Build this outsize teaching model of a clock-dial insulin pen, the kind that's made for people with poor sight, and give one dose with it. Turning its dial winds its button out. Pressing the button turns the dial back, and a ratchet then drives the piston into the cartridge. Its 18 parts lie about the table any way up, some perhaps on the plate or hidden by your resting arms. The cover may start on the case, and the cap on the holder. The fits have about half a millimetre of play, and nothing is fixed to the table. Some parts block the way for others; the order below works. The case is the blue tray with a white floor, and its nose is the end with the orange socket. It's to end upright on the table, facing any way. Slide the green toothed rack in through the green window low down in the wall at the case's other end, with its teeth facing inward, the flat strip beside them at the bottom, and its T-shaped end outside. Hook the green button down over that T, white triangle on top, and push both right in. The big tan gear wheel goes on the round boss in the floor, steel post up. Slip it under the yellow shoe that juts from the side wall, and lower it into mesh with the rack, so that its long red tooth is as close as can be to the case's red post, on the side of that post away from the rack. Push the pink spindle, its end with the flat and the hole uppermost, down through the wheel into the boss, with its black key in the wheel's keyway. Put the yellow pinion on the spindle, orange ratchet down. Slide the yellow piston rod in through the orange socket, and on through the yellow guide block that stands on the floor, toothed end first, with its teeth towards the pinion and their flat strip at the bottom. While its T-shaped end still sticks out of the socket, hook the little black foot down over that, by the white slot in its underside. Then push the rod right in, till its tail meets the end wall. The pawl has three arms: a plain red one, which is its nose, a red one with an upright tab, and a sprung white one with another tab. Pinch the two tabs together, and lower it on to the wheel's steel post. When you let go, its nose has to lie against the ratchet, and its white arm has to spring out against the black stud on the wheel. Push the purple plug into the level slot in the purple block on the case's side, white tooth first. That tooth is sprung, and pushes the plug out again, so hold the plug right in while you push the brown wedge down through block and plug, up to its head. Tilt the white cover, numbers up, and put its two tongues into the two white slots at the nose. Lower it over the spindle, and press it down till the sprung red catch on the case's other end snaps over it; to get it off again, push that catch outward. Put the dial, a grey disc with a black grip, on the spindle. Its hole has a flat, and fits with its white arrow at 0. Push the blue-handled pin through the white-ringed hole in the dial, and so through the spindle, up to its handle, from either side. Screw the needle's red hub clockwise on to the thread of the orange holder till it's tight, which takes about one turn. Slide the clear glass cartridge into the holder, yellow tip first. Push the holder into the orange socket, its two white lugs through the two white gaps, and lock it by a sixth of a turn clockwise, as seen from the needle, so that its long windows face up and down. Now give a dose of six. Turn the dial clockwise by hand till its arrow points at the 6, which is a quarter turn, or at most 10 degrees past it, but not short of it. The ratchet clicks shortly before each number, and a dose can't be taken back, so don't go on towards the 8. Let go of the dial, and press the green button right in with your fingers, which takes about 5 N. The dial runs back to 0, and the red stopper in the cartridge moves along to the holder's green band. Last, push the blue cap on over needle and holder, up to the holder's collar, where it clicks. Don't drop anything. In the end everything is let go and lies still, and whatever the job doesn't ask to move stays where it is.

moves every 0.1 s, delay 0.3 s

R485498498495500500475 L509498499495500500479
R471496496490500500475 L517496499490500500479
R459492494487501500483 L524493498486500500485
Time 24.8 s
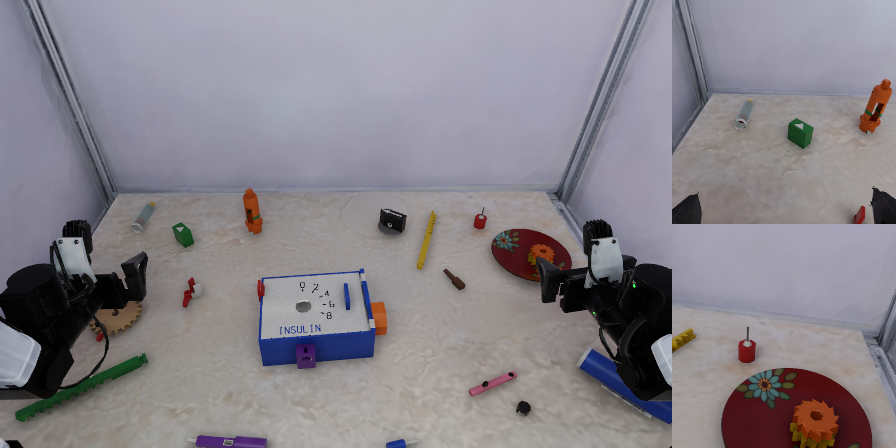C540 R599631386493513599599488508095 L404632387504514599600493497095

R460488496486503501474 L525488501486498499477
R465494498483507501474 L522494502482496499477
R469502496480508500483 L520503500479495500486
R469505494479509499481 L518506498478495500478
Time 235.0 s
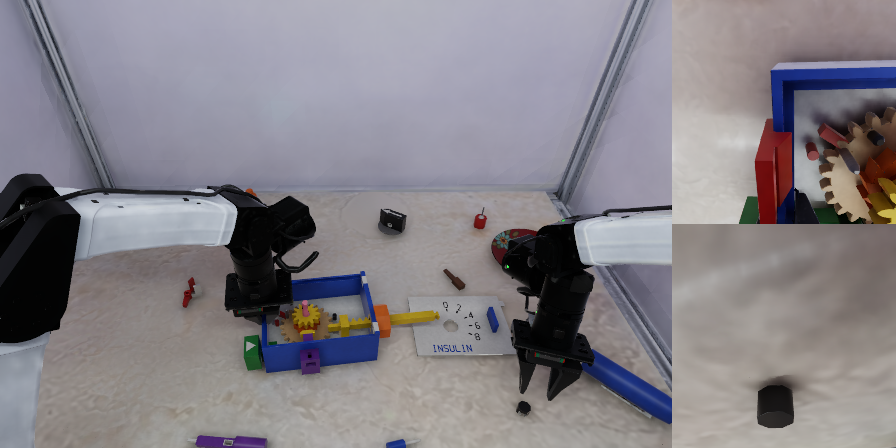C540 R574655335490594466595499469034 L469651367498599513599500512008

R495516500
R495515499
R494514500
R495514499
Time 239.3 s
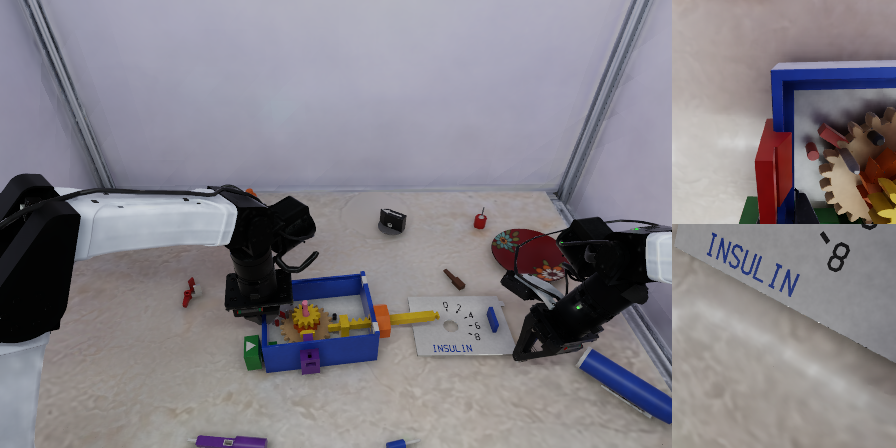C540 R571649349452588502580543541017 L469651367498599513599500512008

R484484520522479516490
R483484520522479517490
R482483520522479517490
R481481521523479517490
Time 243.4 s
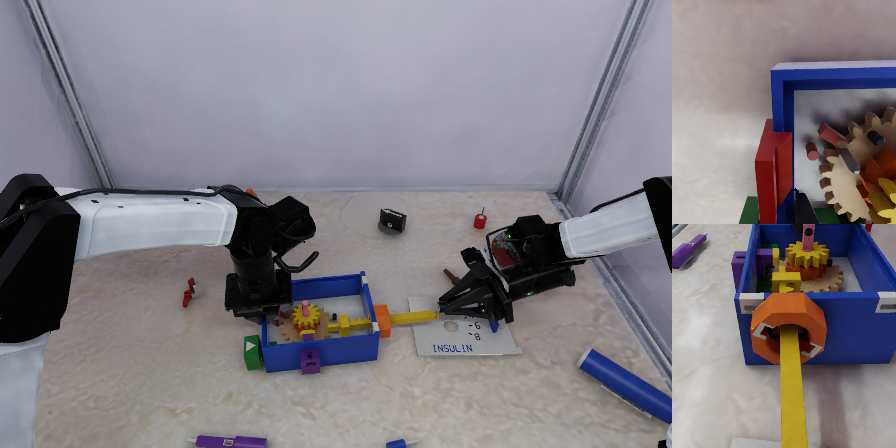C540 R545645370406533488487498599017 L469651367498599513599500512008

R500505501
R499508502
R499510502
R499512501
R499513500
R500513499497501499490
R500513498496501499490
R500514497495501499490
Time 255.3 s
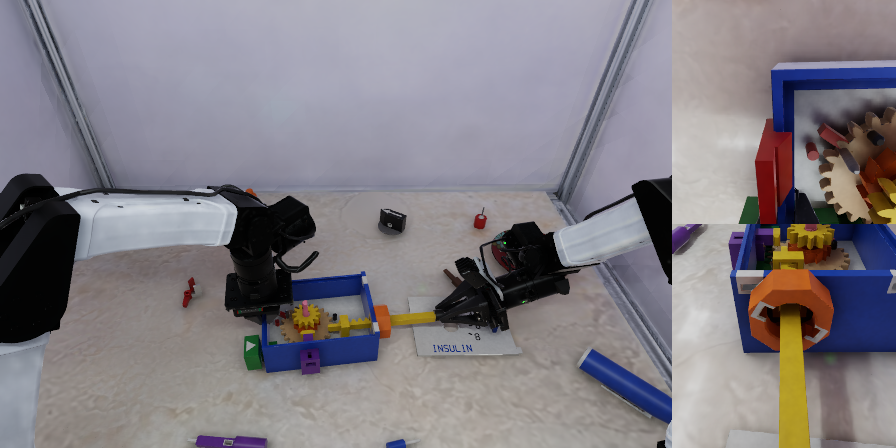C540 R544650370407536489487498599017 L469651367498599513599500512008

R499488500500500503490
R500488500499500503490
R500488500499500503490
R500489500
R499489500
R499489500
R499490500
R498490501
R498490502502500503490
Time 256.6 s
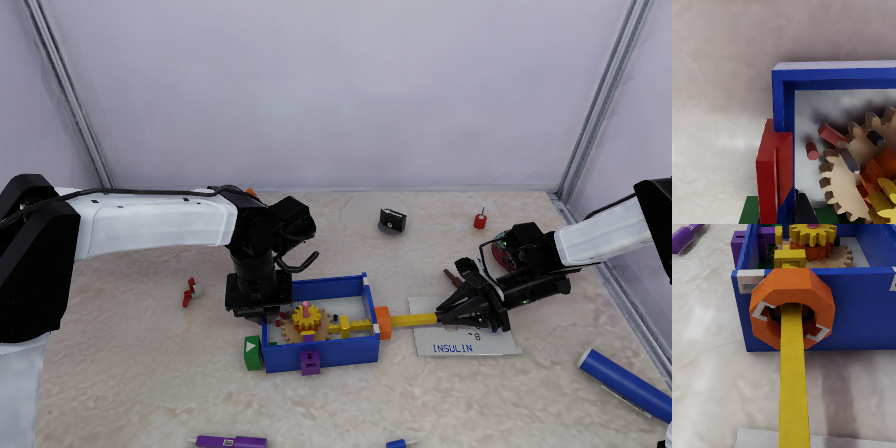C540 R544650369408537488487501599018 L469651367498599513599500511008

R498494503502500503490
R498495503502500503490
R498497503502499502490
R499498503503499502490
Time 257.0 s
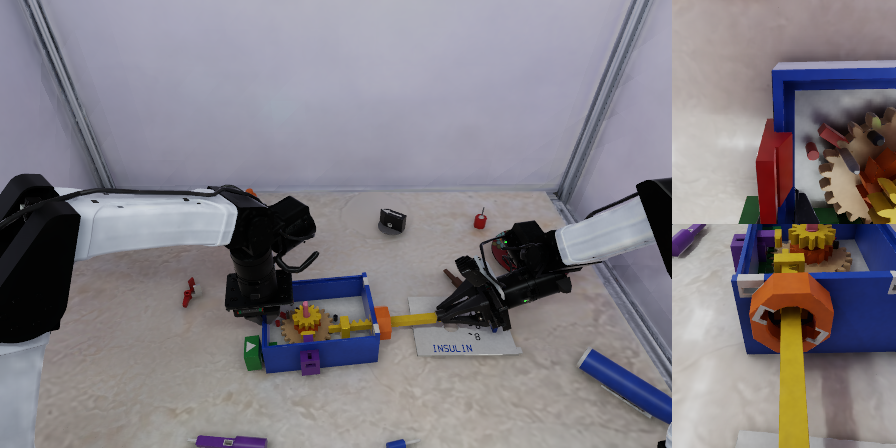C540 R544649369408536488488501599018 L469651367498599513599500511008

R499498503503499502490
R499499503
R499500503
R500501503
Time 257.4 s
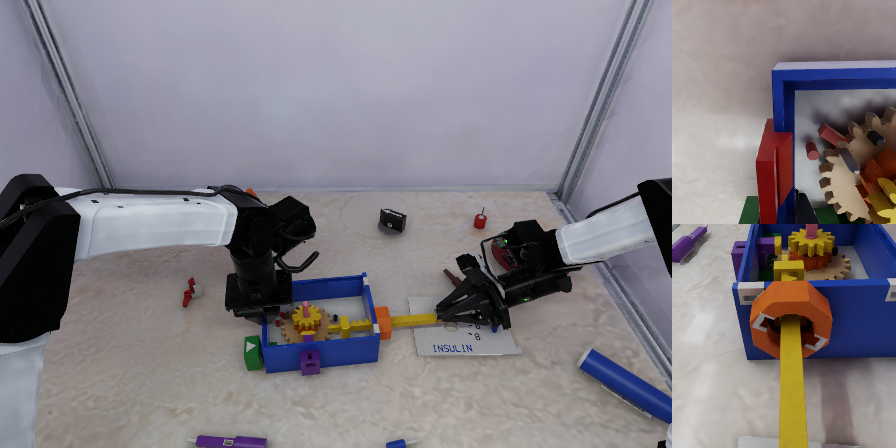C540 R544648369407535488488501599018 L469651367498599513599500511008

R500502502
R500503500
R501504499
R501504499
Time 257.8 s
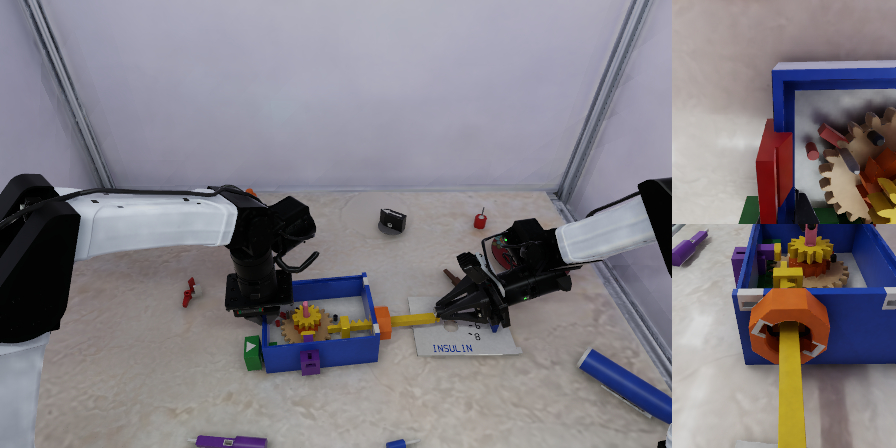C540 R543647369407534488487499599018 L469651367498599513599500511008

R502504499
R502504499
R502505499
R502506499
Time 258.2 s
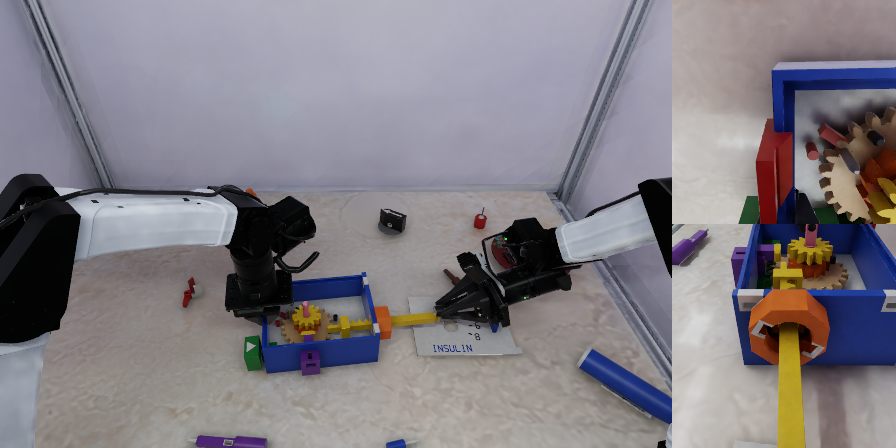C540 R543647369407534488487498599018 L469651367498599513599500512008

R502507499
R501508499
R501508499
R501509498497501499490
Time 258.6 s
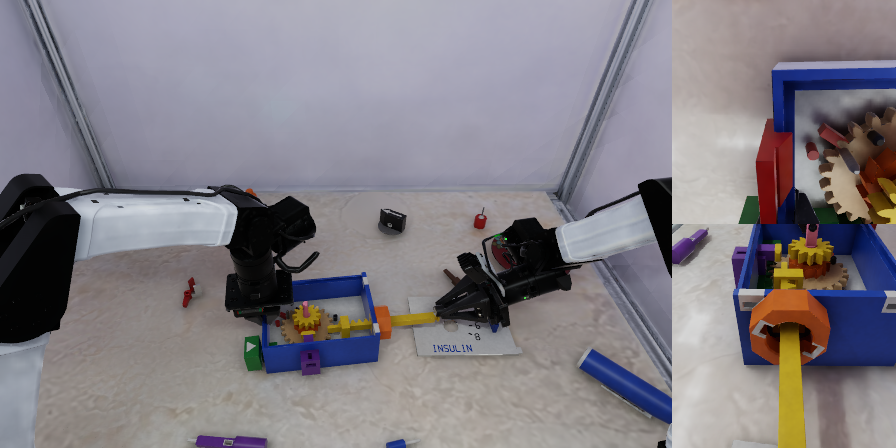C540 R543647369407534488486497599018 L469651367498599513599500512008

R501508498497501499490
R501508497496501499490
R502508496496501499490
R502508496495501498490
R502508496496501499490
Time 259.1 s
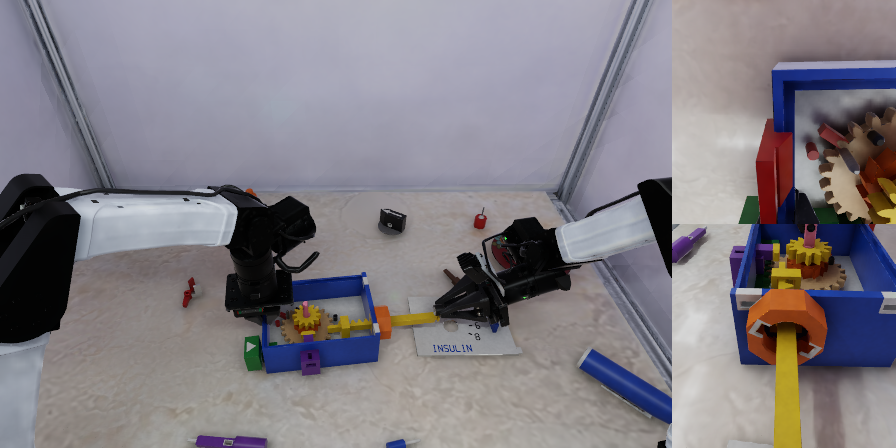C540 R543647370407534489486496599018 L469651367498599513599500512008

R502508496496501498490
R501507496497501498490
R501505496
R501505497
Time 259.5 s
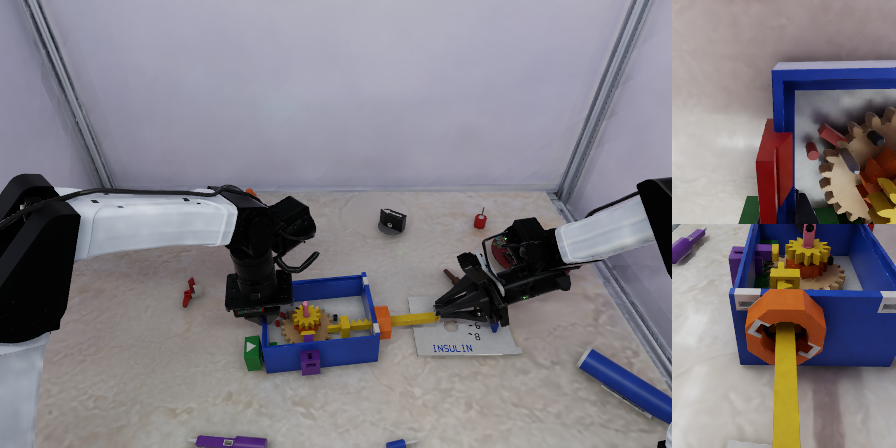C540 R543647370406533489487497599018 L469651367498599513599500512008

R501505498
R501505498
R501505498
R502505498
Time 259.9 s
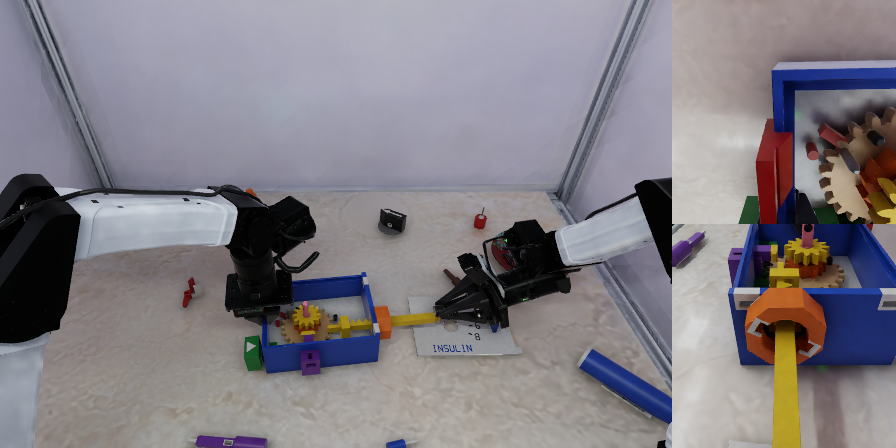C540 R543648370406532489487498599018 L469651367498599513599500512008

R502505498
R502505499
R502504498
R502503498
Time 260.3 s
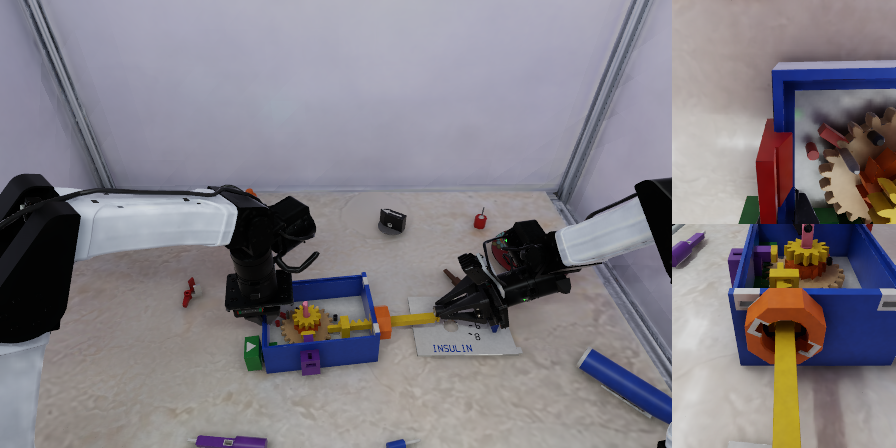C540 R543648370406532489487498599018 L469651367498599513599500512008

R502503498
R501503498
R501503499
R501503499
R499496503
R498494502500499503490
R498494502500499503490
R498495502500499503490
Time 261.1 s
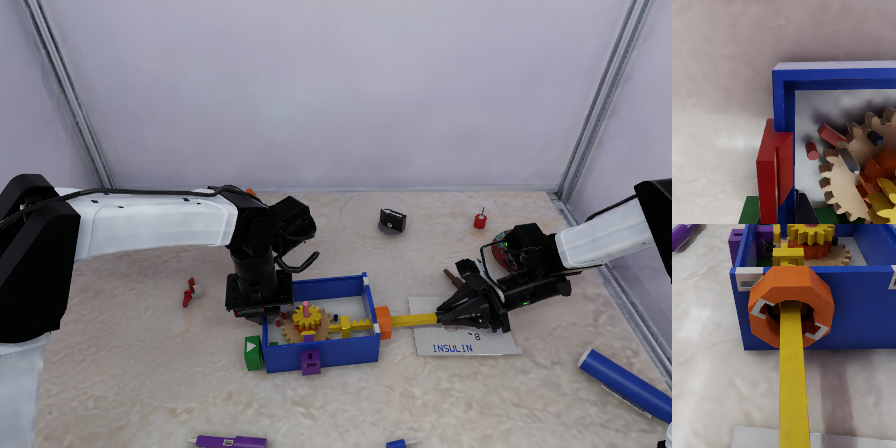C540 R544650369408537489488499599018 L469651367498599513599500512008

R498497502500499503490
R498498502500499503490
R498499502501499503490
R498499502501500503490
R498499502501500503490
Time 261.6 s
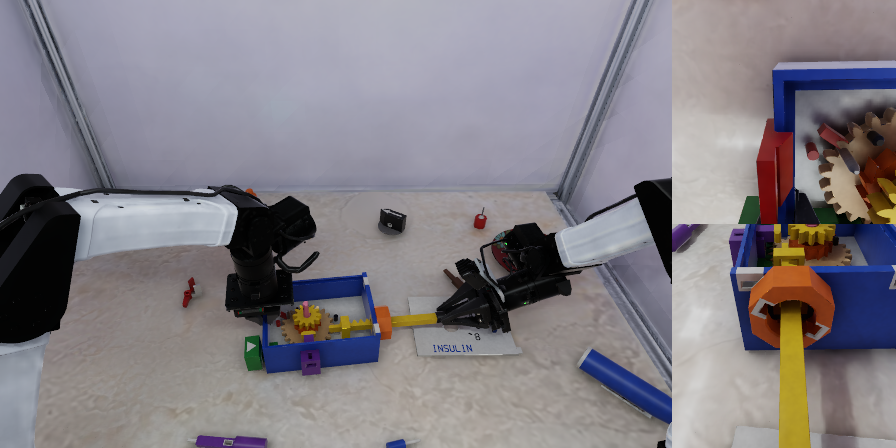C540 R544650369408537489488500599018 L469651367498599513599500512008

R498498502501500503490
R498499502501500503490
R498499502501500503490
R498499502501500503490
R498498502501500503490
R498498502
R499498501
R499497500
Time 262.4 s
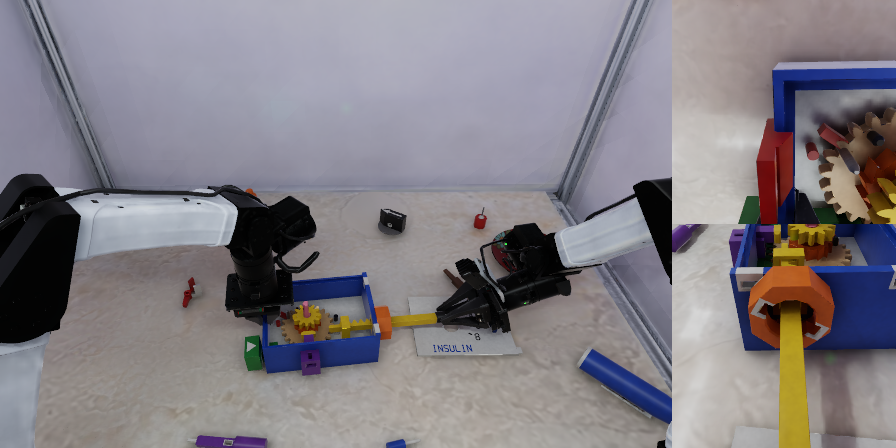C540 R544651369408536489488500599018 L469651367498599513599500512008

R499497500
R499497500
R499497500
R499497500
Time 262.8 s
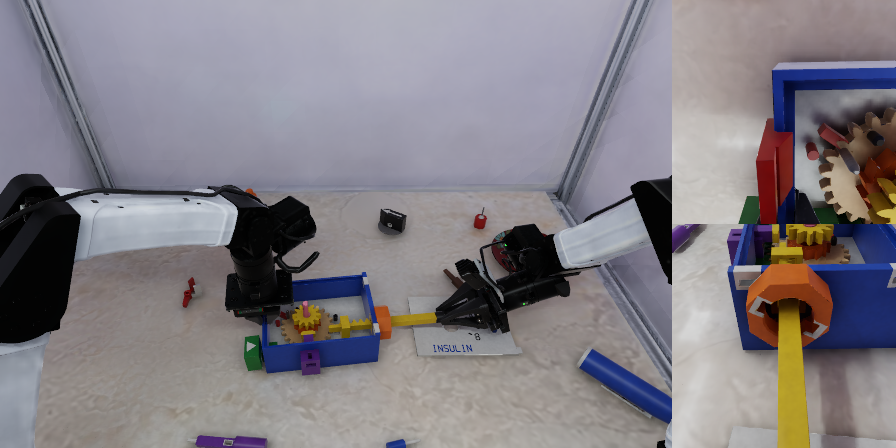C540 R544651369407536489488500599018 L469651367498599513599500512008

R500497500
R499496501
R499495502500499502490
R498495502501499502514
R499496502501499502514
R499496503501499501513
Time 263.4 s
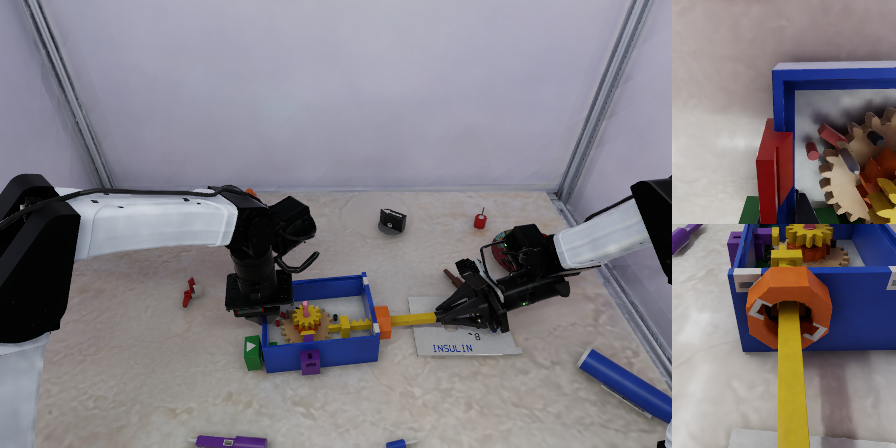C540 R544651369407535489488499599018 L469651367498599513599500512008

R499497503
R499498503
R499498504
R499498504
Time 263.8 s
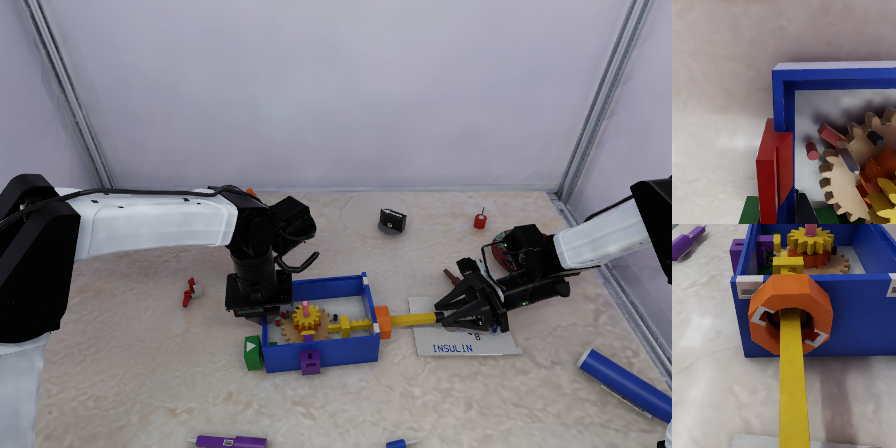C540 R543650369406533488488500599030 L469651367498599513599500512008

R500498503
R506498502
R511498502
R514498502
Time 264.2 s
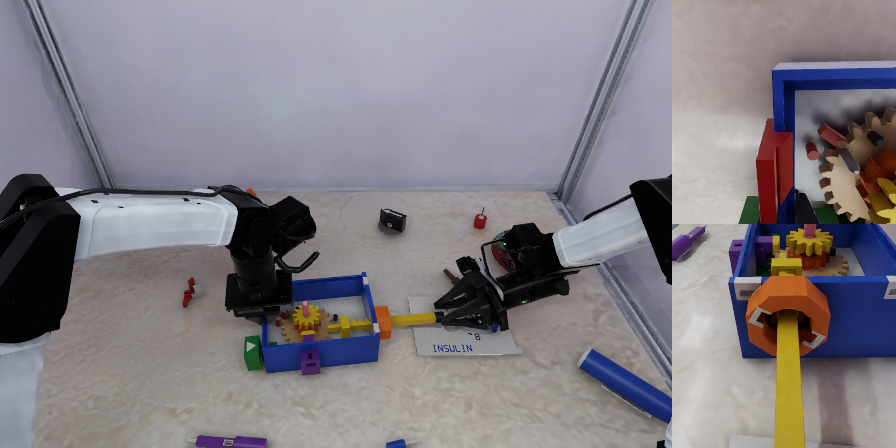C540 R543650370406533488487499599030 L469651367498599513599500512008

R516499501
R514499498
R511499497
R508499497
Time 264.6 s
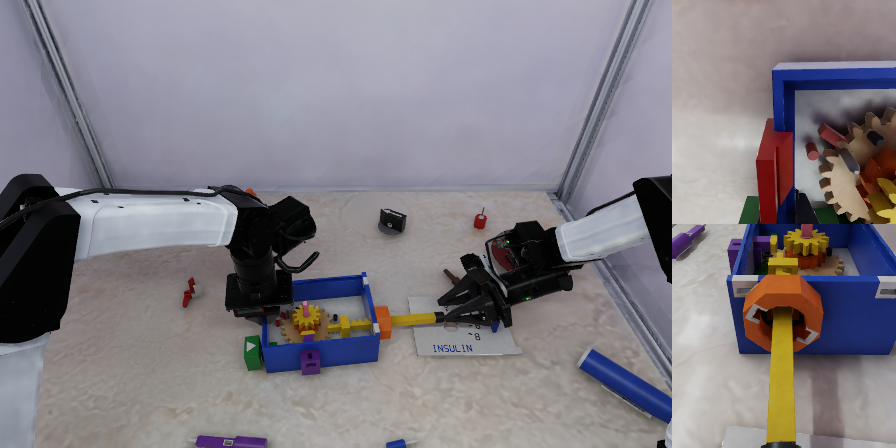C540 R546649371407534488487498599030 L469651367498599513599500512008

R506501498500501493484
R504504498501501485484
R504506499502501479475
R504506500503502475485
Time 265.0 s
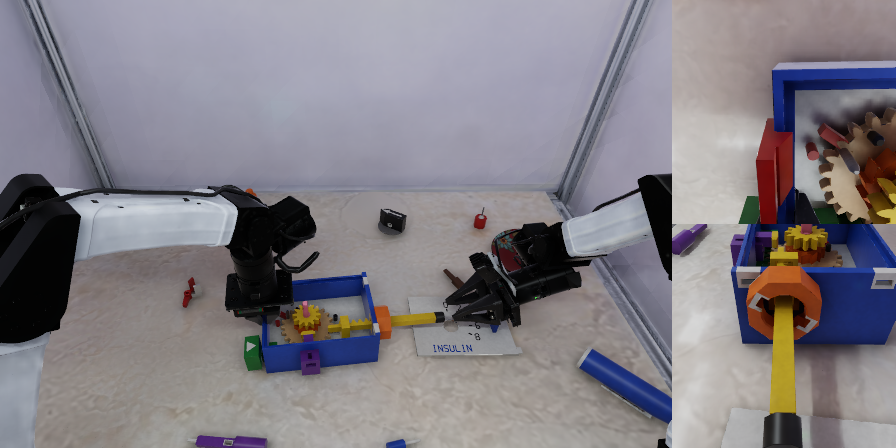C540 R549649371407534488487498599028 L469651367498599513599500512008

R502502500503501480494
R503501500502502485500
R504501501501502490500
R505500502501502493500
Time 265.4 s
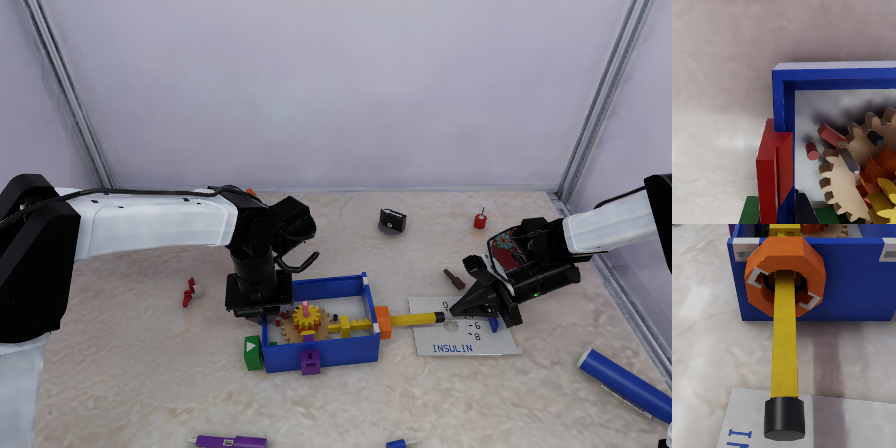C540 R549650371412546488486499599000 L469651367498599513599500512008

R503498501502502494500
R503497501502502495500
R502496501502501496500
R501498500
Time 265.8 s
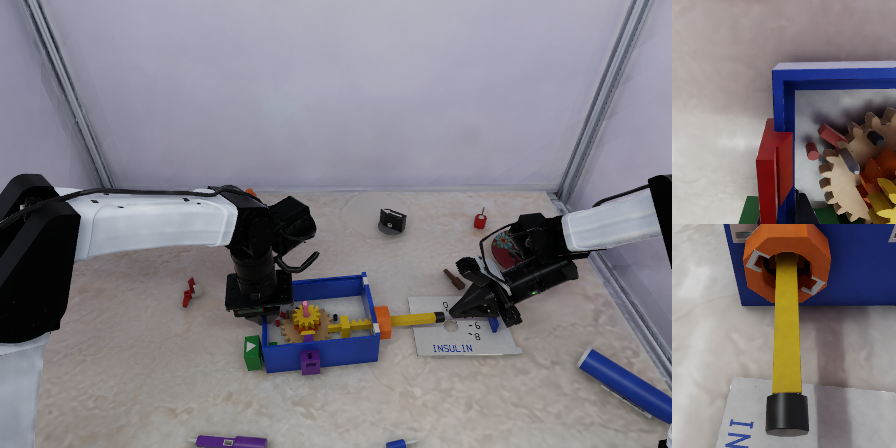C540 R549651371415552489487500599000 L469651367498599513599500512008

hold
R499503498
R499502498
R500502498
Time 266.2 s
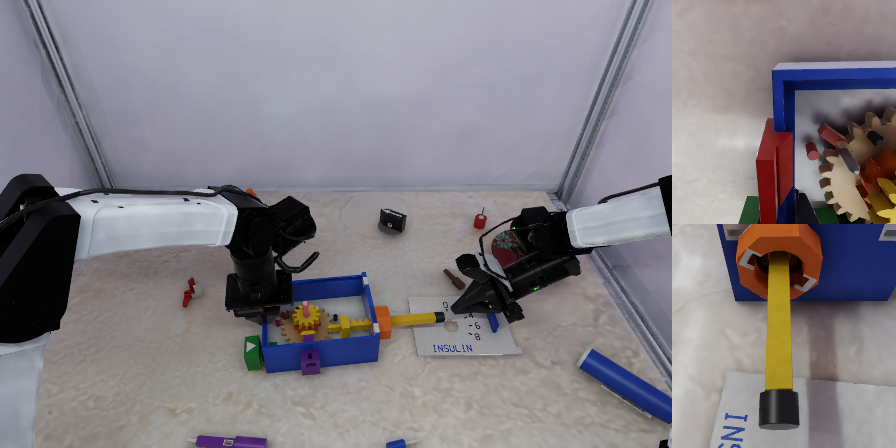C540 R550650371417555491488498599000 L469651367498599513599500512008

R500502499
R500502499
R500502499
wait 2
R495505496499500499500
R489508494499501498500
R482508493
R477505496
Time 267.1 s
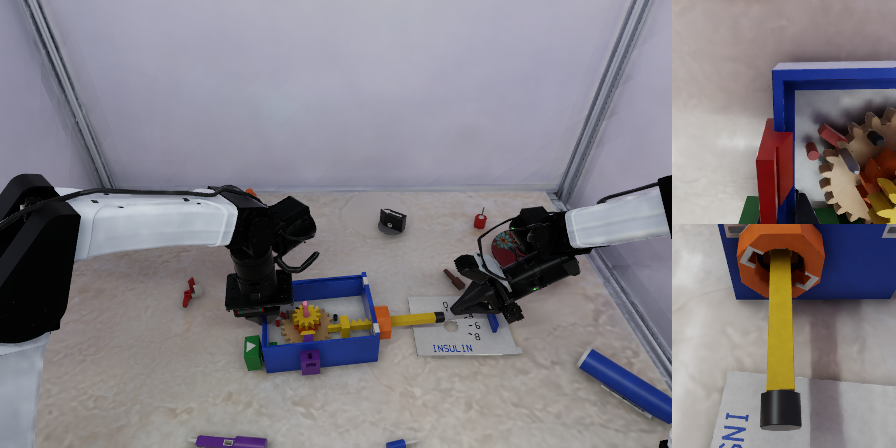C540 R550650371417556491488498599000 L469651367498599513599500512008

R475499502
R474496505502502500500
R473494504502502500500
R473494503502502501500
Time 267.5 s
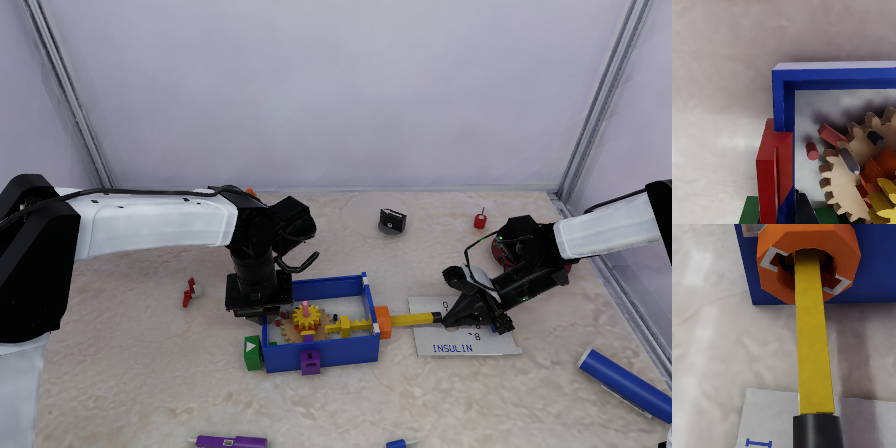C540 R545654367419557488487502599000 L469651367498599513599500512008

R473495503502502501500
R473495504503503501500
R474494505503503500500
R476495505503503500500
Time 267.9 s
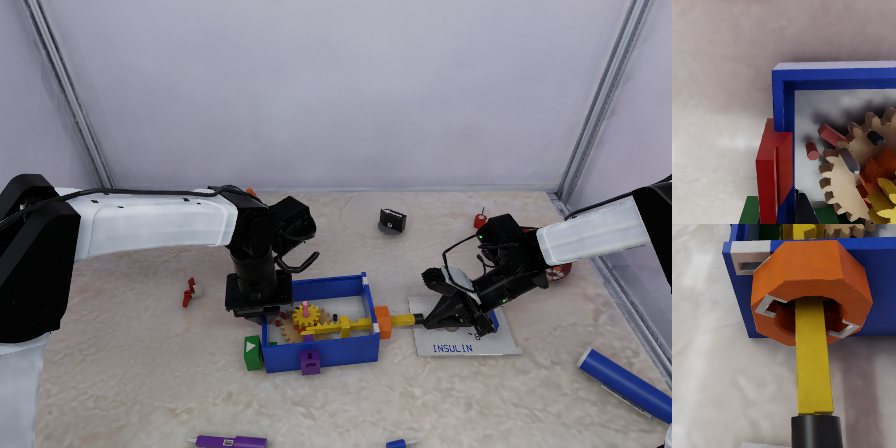C540 R537654366419557487486503599000 L469651367498599513599500512008

R481494506503503500500
R484495507503502501500
R486495507503502501500
R487496507503502501500
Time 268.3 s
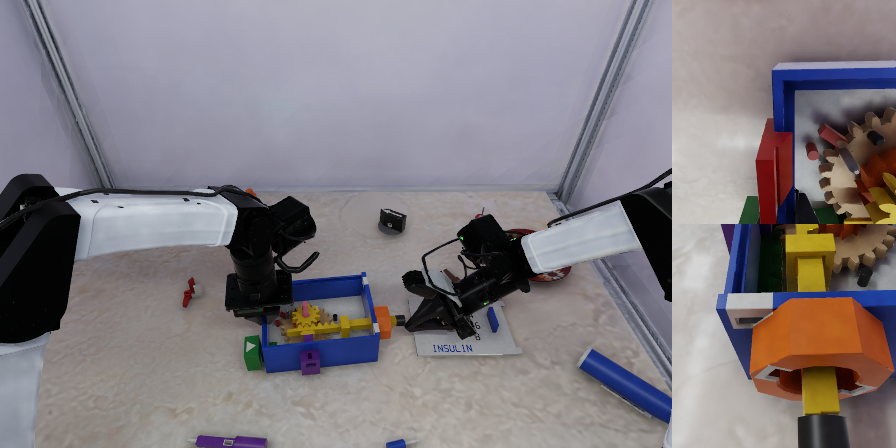C540 R529654365419557488487503599000 L469651367498599513599500512008

R488496506502502500500
R489497506
R489497507
R488497507503501501500
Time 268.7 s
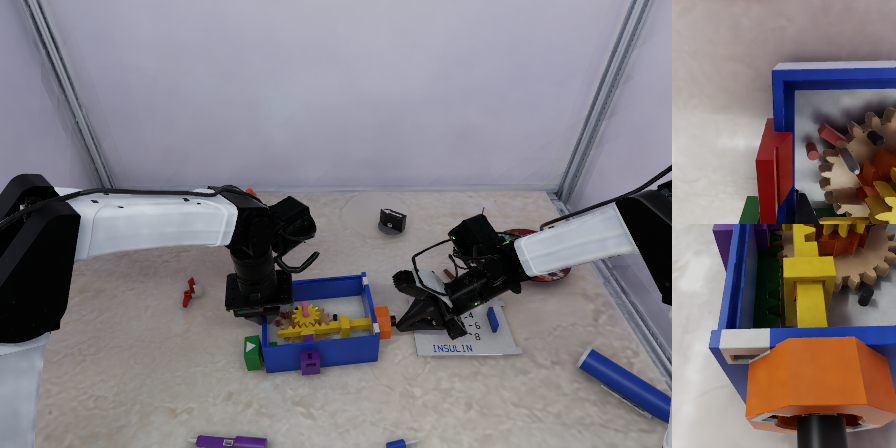C540 R526653365419557488487502599000 L469651367498599513599500512008

R489497508503501501500
R491497509503501501500
R493498510503501501500
R495498510503501501500
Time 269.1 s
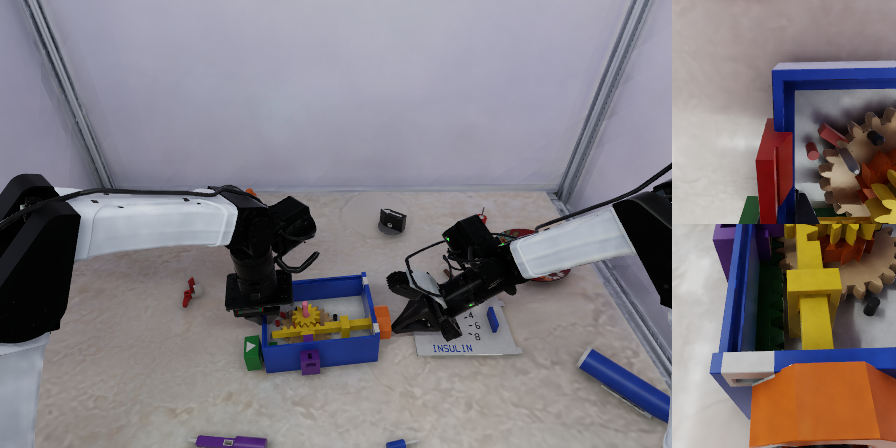C540 R523653364419557488488503599000 L469651367498599513599500512008

R495498510504501501500
R495498510503501501500
R495498509503501501500
R495498508
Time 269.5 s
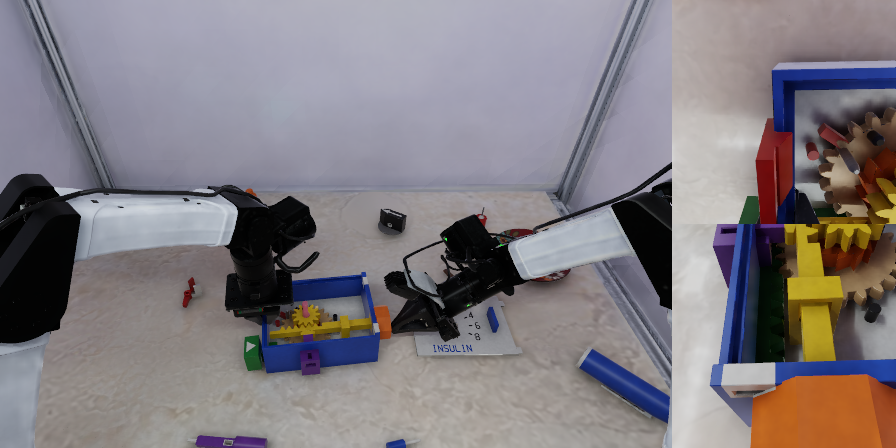C540 R523653364419557488488503599000 L469651367498599513599500512008

R496499507
R497499505
R499499503
R499498502
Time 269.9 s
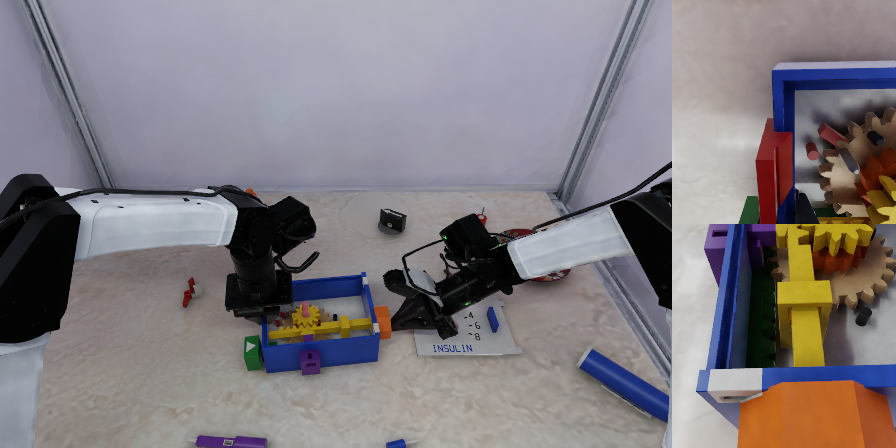C540 R522653365418557490488501599000 L469651367498599513599500512008

R499498501
R499498501
R499498501
R499498500
R499498500
R499498500
R499498500
R499498500
hold
R514496502 L500499500500500500524
R529494504 L500500500500500500524
R529494503 L500500499500500500518
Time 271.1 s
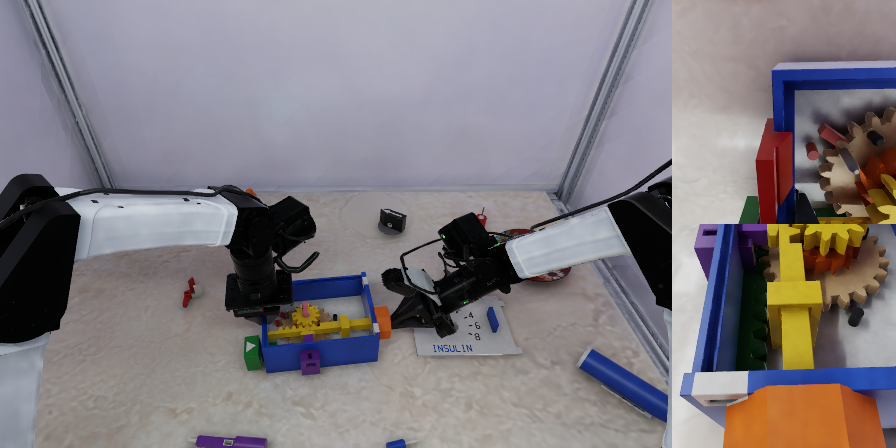C540 R522653366419557490489501599000 L469651367498599513599500512008

R524495500 L502500497
R512494493 L503500497
R505493489 L503488497
R504493490 L502476497
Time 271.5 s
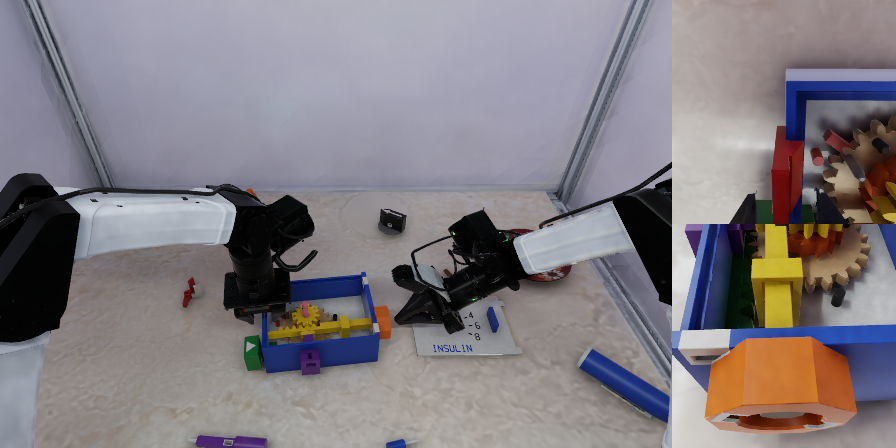C540 R527653369418557493490499600000 L468651368497599514599501514031

R504493491 L501464497
R504494492 L499456495
R503496494 L487459499497507502511
R503500496 L476465503495513504511
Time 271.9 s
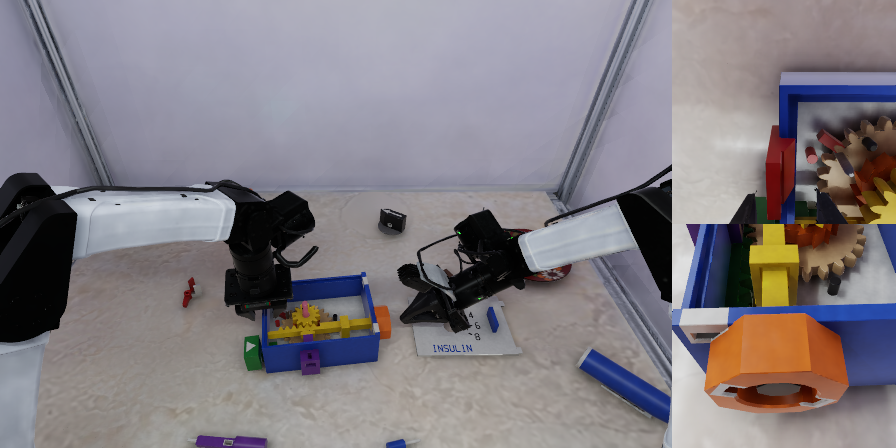C540 R528653369418557492490499599000 L469648369499599515599499514031

R503503497 L477481500494513505508
R502504498 L470493505494518505500
R501504498 L468501507493524504500
R501503498 L465503512493529503500
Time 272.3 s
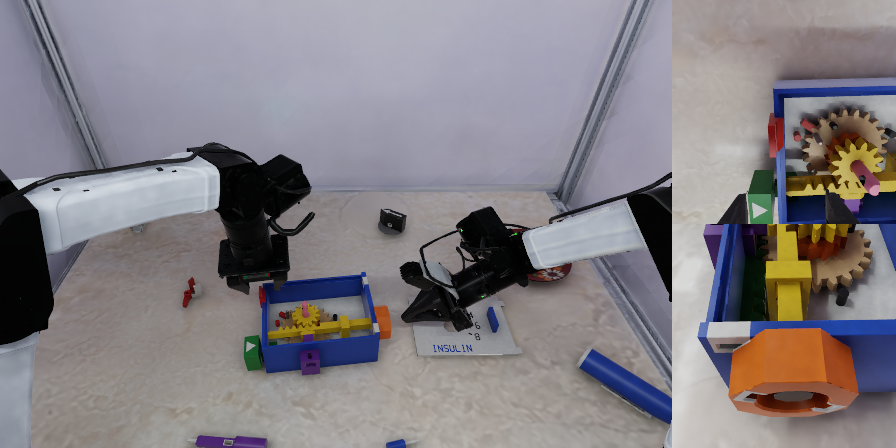C540 R528651368418556490488499599000 L468634372501598518599497510041

R501503499 L461505516494531503500
R501503499 L463508516494533503500
R501503499 L466511515494535502500
R501503499 L469515515493535502500
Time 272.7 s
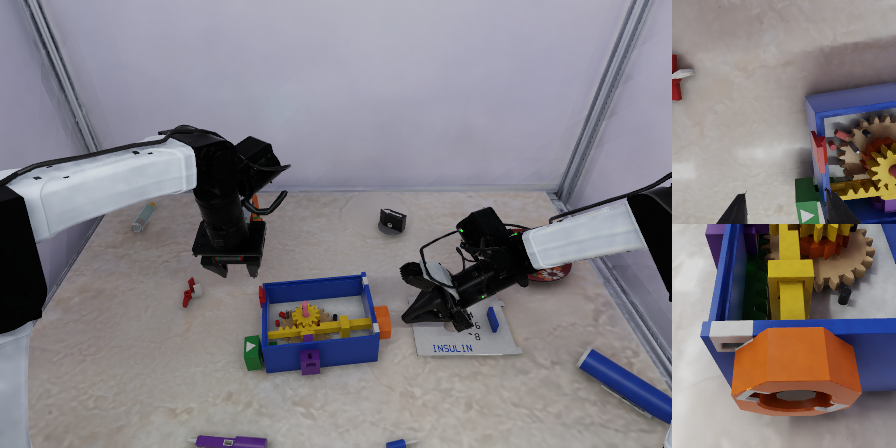C540 R528651367418556490488500599000 L457632378500599516600501495042

R501502499 L469520517493535501500
R500502500 L482519511494528501500
L485526511493527500500
L488529511494525500500
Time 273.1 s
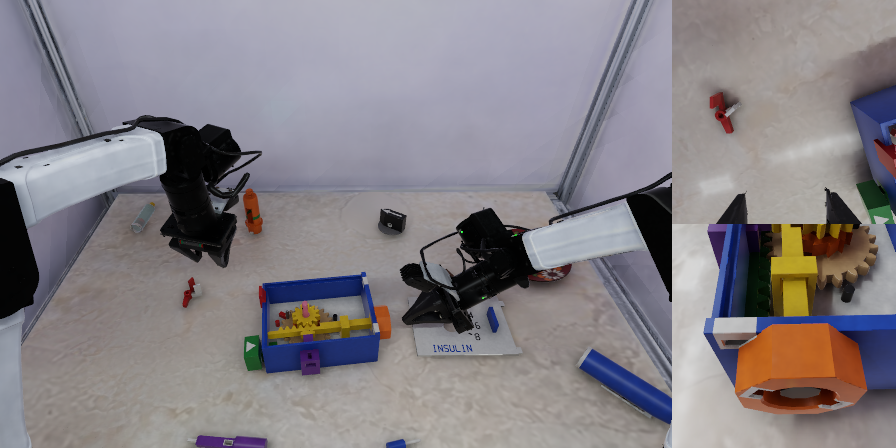C540 R529651367418556490488500599000 L444633385501599514596503471042

L488530513494524499500
L487529514495521499500
L490526512495518499500
L496523510495516498500
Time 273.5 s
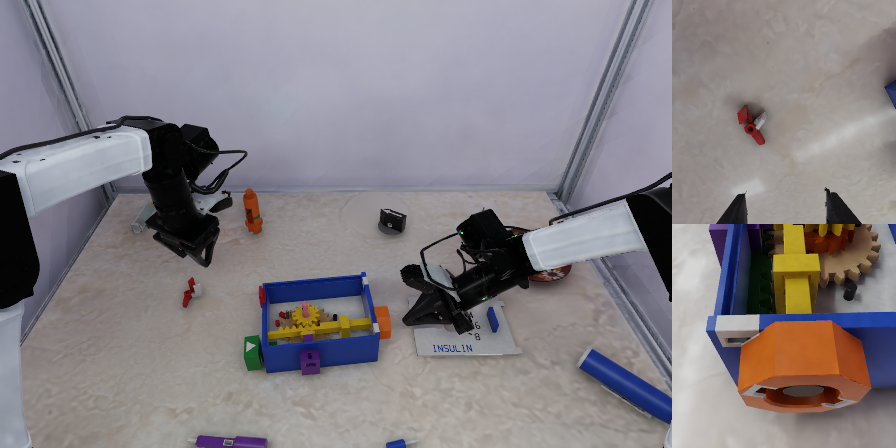C540 R529651367418557490488501599000 L437636389501599511588504452042

L500521508496514497500
L500520506496512497500
L500520505496511497500
L499520504495510498500
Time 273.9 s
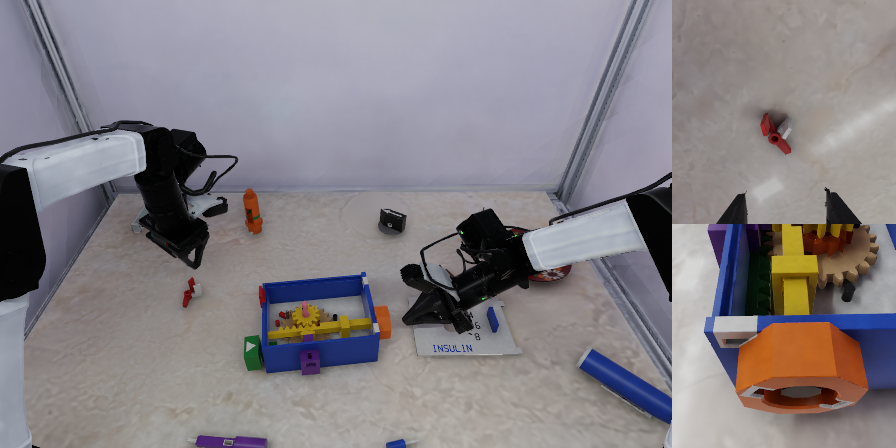C540 R529651367418556490488500599000 L431640393501600509581504441042

L500521504495510498500
L500520504495509498500
L502518502495507497500
L504516501496506497500
